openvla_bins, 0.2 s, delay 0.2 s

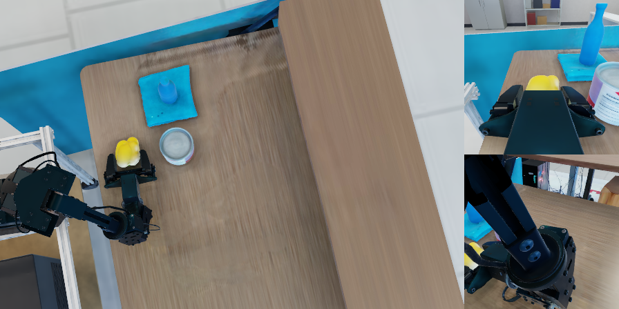R -204 9 1313, -16 -88 44, 99 -16 4, 49. Camera 1318, 0 -20 -98

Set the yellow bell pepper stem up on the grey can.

129 129 129 128 128 129 233
